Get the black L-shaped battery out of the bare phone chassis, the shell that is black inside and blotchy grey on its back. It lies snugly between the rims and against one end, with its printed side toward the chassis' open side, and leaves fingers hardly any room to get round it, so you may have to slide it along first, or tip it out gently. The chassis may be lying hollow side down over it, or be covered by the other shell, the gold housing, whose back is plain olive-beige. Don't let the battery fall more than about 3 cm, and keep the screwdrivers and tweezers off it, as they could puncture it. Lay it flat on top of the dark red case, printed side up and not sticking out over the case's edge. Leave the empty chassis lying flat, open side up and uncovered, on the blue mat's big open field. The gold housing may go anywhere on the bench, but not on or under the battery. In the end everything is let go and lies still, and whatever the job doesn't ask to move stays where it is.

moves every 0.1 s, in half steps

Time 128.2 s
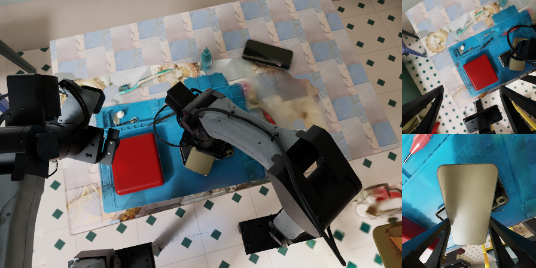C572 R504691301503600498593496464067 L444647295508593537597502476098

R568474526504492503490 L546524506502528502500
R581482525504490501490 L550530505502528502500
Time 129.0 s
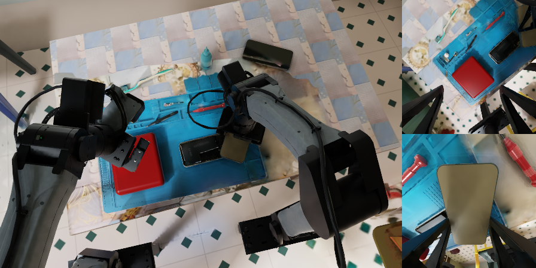C572 R526690308503600497595497468067 L457655297514593534588504453098

R559486521506490501500 L536528504496520501500
R555486520506486501500 L536528504498522500500
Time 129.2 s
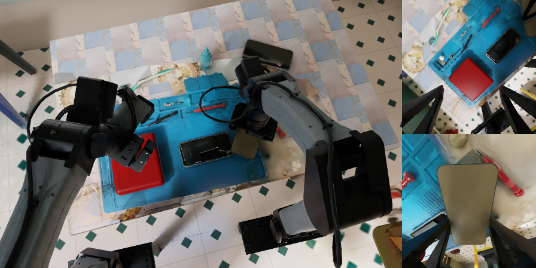C572 R533691311502600497594497467067 L461658297515594531585504447098

R559488523506484501490 L542528503498524500500
R574488529506486501490 L552536505496528501500
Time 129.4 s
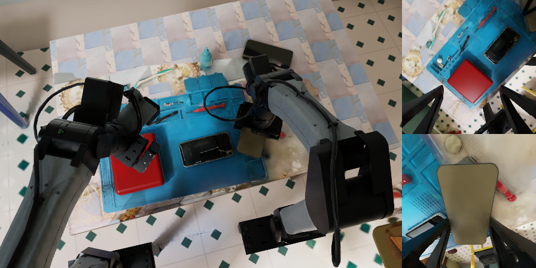C572 R539691312502600497595497470067 L464660298516594530581504442098

R559488525506490501504 L540528503496522499500
R554490528506486501500 L540528503496522499500
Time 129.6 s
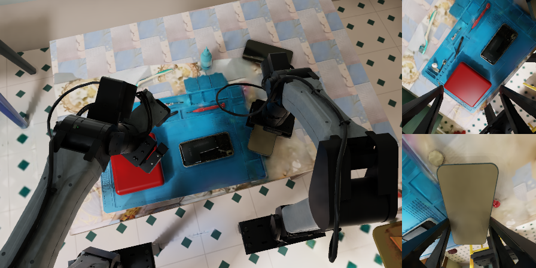C572 R545691313502600497595497470067 L467663298517594528578504437098

R559490533506484501500 L542528501498524500500
R572492541506484501490 L552536503496530499500
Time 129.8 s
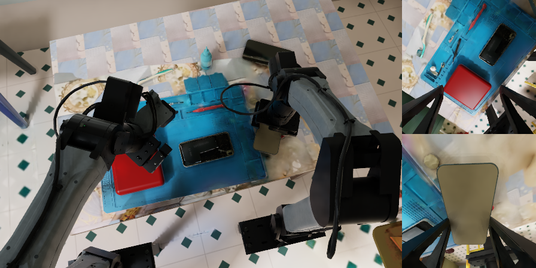C572 R550691314501600497596498473067 L470665299518595527574505433098

R556490536506490499490 L541530499496524499500
R554490538506486499504 L540528501496522499500
